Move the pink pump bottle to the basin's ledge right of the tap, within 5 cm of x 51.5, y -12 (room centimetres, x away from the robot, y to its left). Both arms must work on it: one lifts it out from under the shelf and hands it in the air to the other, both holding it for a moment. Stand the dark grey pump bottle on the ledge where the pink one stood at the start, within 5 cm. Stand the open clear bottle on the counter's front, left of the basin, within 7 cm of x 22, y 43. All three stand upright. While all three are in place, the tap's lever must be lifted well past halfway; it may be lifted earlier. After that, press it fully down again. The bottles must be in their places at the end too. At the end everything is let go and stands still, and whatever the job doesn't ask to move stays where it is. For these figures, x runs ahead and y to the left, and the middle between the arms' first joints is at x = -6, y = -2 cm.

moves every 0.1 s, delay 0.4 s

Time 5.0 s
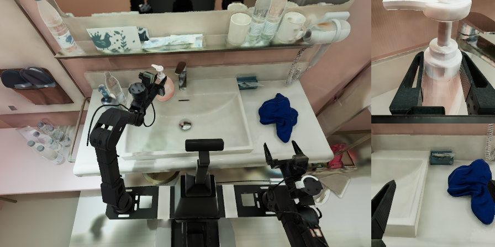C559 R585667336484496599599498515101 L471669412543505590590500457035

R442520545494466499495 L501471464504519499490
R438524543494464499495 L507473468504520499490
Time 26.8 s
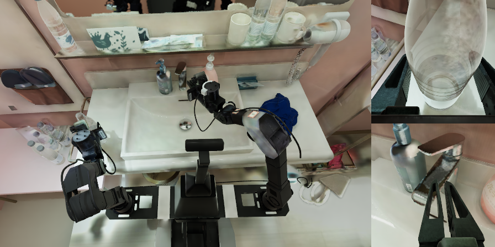C559 R499666404451520585587501550006 L394688356457533584589499545061

L501507498497500499535
L501508498497501499530
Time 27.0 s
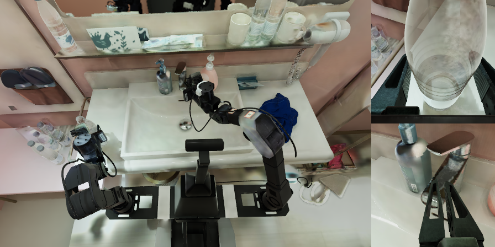C559 R497666404451521585587501550006 L394689355457532584589499545061

L501508498497501499510
L500505498
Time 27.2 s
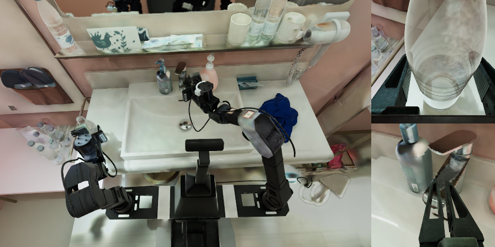C559 R497667404451521585587501550006 L394689355457532585589499545065

L500503499
L500503499
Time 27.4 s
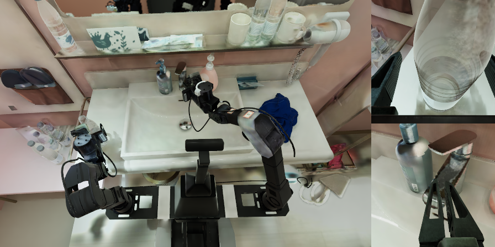C559 R497667404451521585587501550006 L394689355458532585589499545094

hold
hold
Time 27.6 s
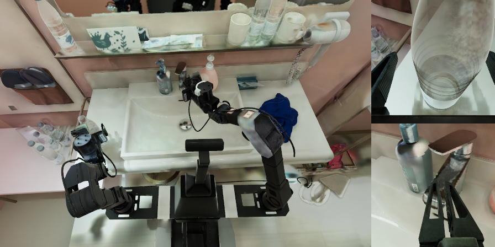C559 R497667404451521585587501550006 L394689355458532585589499545095

hold
hold
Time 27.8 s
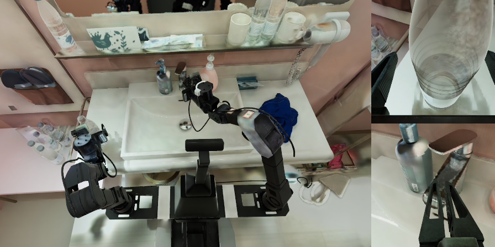C559 R497667404451521585587501550006 L394690355458533584589499545095

R495503509 L505494491
R491506518501500499500 L509488481
R487511526 L513478472
R486517530 L514472469
R486515530 L514474471
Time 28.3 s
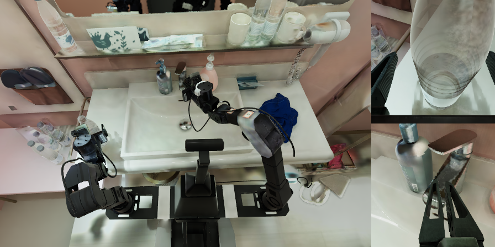C559 R496666404451521585587501550006 L394691354458536584589499545095

R486513529500500499500 L512475474503499502500
R491501520504500501500 L508483483
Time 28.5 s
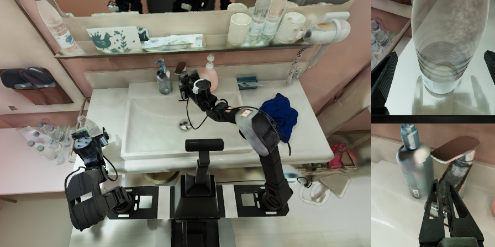C559 R493666408451520585587501550006 L397689348459536584590499544095

R497493511507500503500 L505488491
R500485506509500504500 L502494496
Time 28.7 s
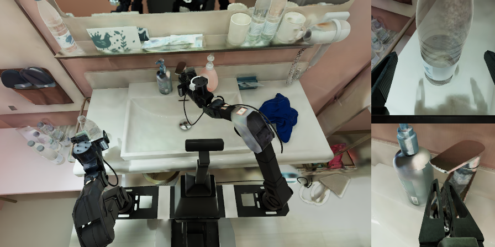C559 R491668414451520585587501549006 L400684342459536584590499545095

R502478505510500504500 L501497498
R503477505510500504500 L500497500
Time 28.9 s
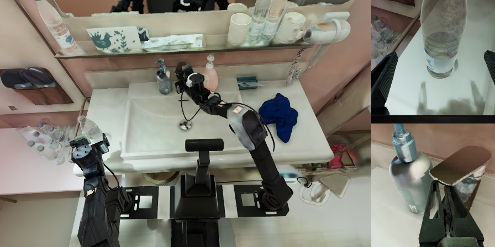C559 R488668418451518585587500549006 L402681338457534584589501545095

R503477505509499504500 L500497500
R503485503506499503500 L500498500
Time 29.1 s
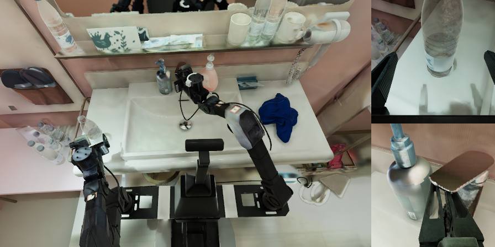C559 R488667419451513586587500549006 L402680338458535584589501545095

R503491502503500502500 L500498500
R499497492
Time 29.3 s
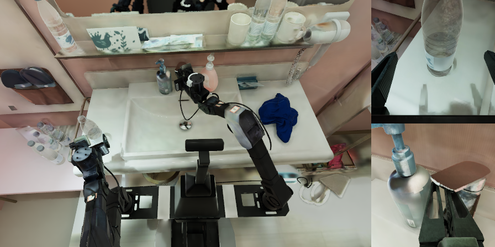C559 R488663420451507587587500549006 L402680338458534584589501545095

R496500483
R494491480
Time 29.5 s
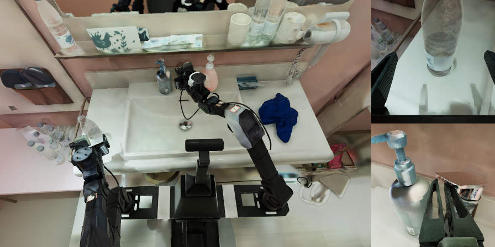C559 R488661420450503586587500550006 L402680338458534584589501545095

R493481481
R498474489
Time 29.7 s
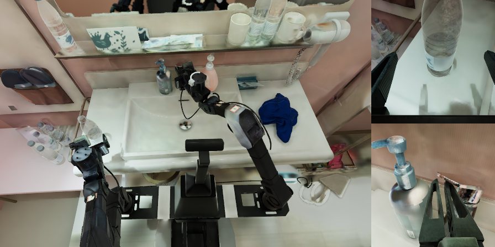C559 R489661420450502587587500550006 L402680337458534584589501545095

R501471495
R501481499
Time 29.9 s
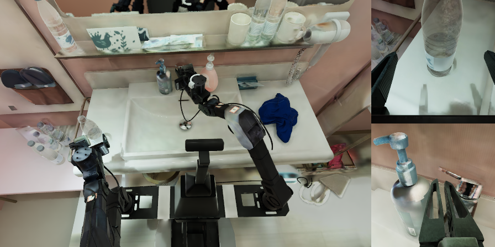C559 R487662417450502587587500550006 L402680337458534584589500545095

R501491500
R501498500
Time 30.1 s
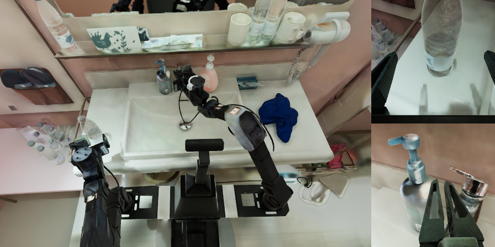C559 R486658414450502587587500550006 L402680337458534584589500545095

hold
hold
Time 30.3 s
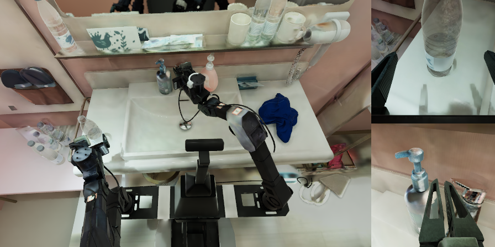C559 R487653414450500587587500550006 L402680337458534584589500545095

R504499509
R508500519
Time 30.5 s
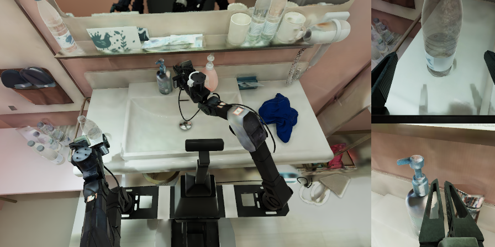C559 R487653414450500587587500550006 L402680337458534584589500545095

R509507521499501499500
R509517520497502497500
R503523510496500497500
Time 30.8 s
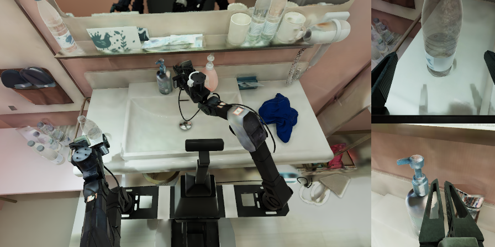C559 R486652414450500586586500550006 L402680337458534584589500545095

R499523502496500497500
R498521498495500497500
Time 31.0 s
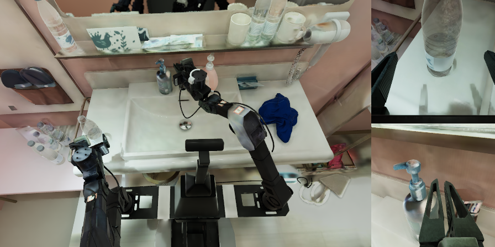C559 R489652418450499587587501550006 L402680337458534584589500545095

R498523497495500497500
R499522497495500497500
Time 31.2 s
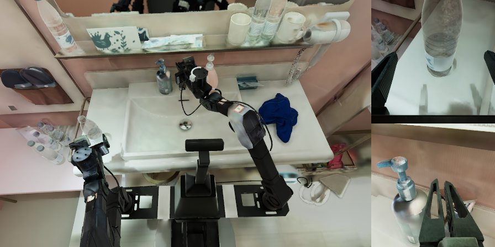C559 R489655421451503587587500549006 L402680337458534584589500545095

R499520497496500498500
R500512498
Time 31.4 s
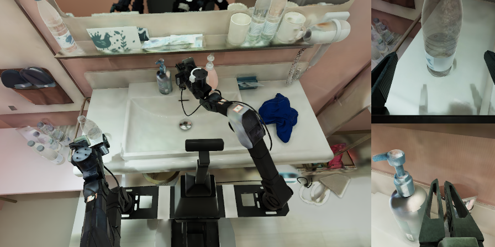C559 R489658420451504587587500549006 L402680337458534584589500545095

R500505499
R499495499
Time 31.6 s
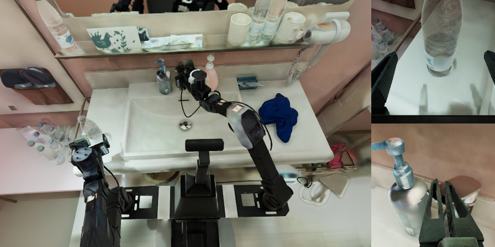C559 R489662420451508587587500549006 L402680337458534584589500545095

R499485498
R505482488499500500516
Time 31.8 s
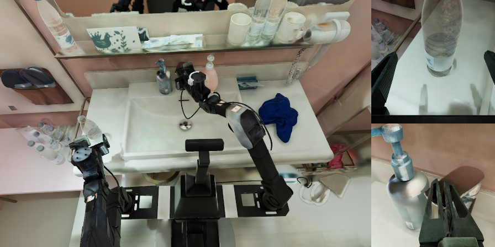C559 R489663420451509587587500549006 L402680337458534584589500545095

R510481478501500501516
R514485470501499500531
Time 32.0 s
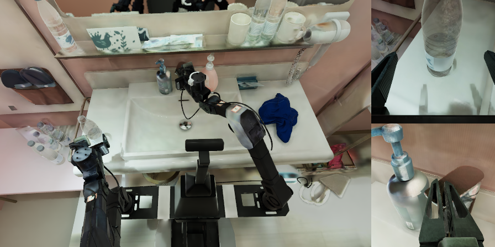C559 R489663420451510587587500549006 L402680337458534584589500545095

R516484466501499501524
R518485466501500501533
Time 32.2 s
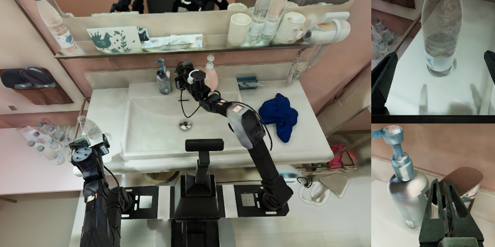C559 R490661419451511587587500549012 L402680337458534584589500545095

R517486466502500502522
R513488474502500502518
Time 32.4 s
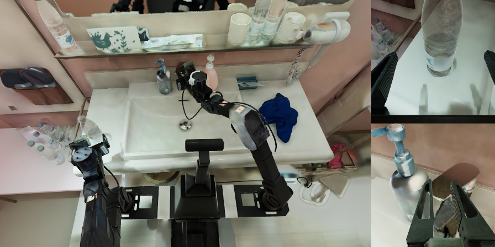C559 R492661414451513586587499549030 L402680337458534584589500545095

R509490482501499501509
R504492491501499501505
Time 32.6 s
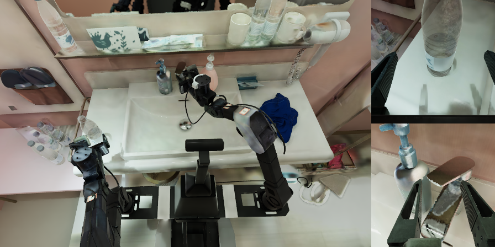C559 R495660408452513586587499549052 L402680337458534584589500545095

R502495496
R500498498
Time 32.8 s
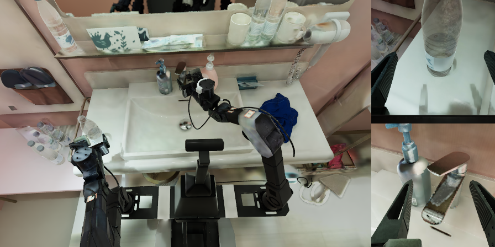C559 R498659403452512587587499549066 L402680337458534584589500545095

hold
R499499499
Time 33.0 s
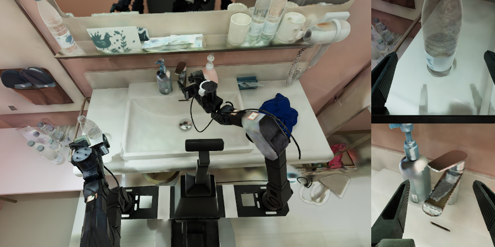C559 R499658401451512587587499549070 L402680337458534584589500545095

R499498499
R500498499
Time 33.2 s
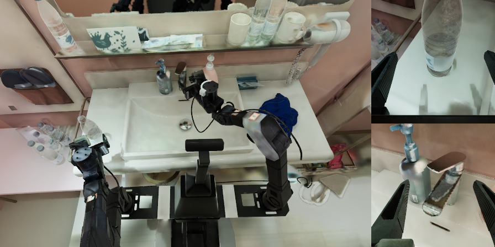C559 R499657401451512587587499549070 L402680337458534584589500545095

hold
hold
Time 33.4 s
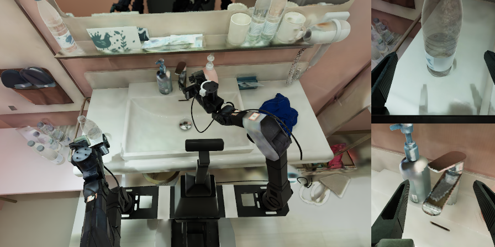C559 R499657401451511586587499549070 L402680337458534584589500545095

hold
hold
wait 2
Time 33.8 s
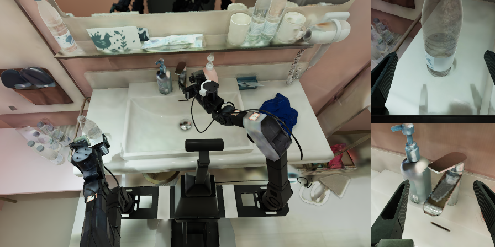C559 R499657401451511586587499549070 L402680337458534584589500545095

hold
hold
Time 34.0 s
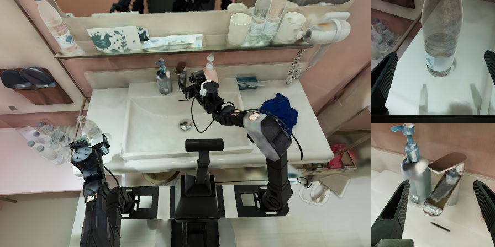C559 R499657401451511586587499549070 L402680337458534584589500545095

hold
hold
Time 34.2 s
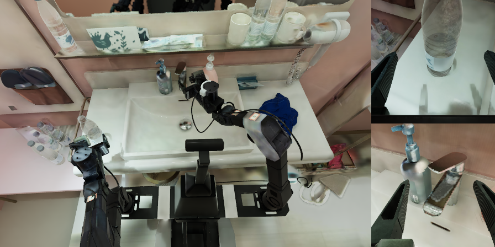C559 R499657401451511586587499549070 L402680337458534584589500545095

hold
hold
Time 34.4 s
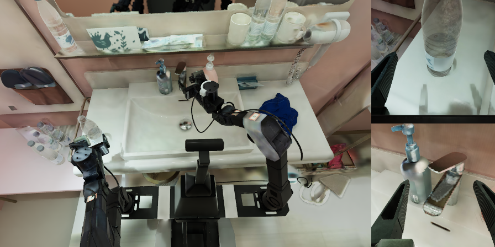C559 R499657401451511586587499550070 L402680337458534584589500545095

hold
hold
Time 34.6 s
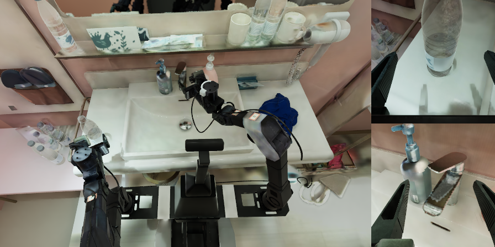C559 R499657401451511586587499550070 L402680337458534584589500545095

hold
